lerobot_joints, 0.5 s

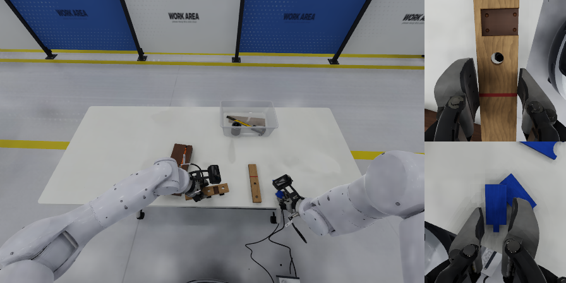R joints 22 -79 -96 -100 52 -1 -31, 417 -280 13, 47 20 -86, 46 -89 4, 27. L joints 32 -55 -20 -89 39 -28 -52, 419 57 71, 11 -46 -88, -98 -22 0, 39. Camera 174 14 808, 56 2 -83, 3 -100 -1
{"right_j1.pos": 22.1, "right_j2.pos": -78.8, "right_j3.pos": -95.7, "right_j4.pos": -100.0, "right_j5.pos": 51.5, "right_j6.pos": -0.7, "right_j7.pos": -31.4, "right_grip.pos": 23, "left_j1.pos": 32.3, "left_j2.pos": -55.2, "left_j3.pos": -19.8, "left_j4.pos": -88.6, "left_j5.pos": 39.4, "left_j6.pos": -28.3, "left_j7.pos": -52.5, "left_grip.pos": 32}

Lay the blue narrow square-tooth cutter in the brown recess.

{"right_j1.pos": 21.8, "right_j2.pos": -78.9, "right_j3.pos": -95.5, "right_j4.pos": -100.0, "right_j5.pos": 51.6, "right_j6.pos": -0.5, "right_j7.pos": -31.3, "right_grip.pos": 22, "left_j1.pos": 33.0, "left_j2.pos": -54.9, "left_j3.pos": -19.5, "left_j4.pos": -88.6, "left_j5.pos": 40.0, "left_j6.pos": -27.9, "left_j7.pos": -52.0, "left_grip.pos": 0}
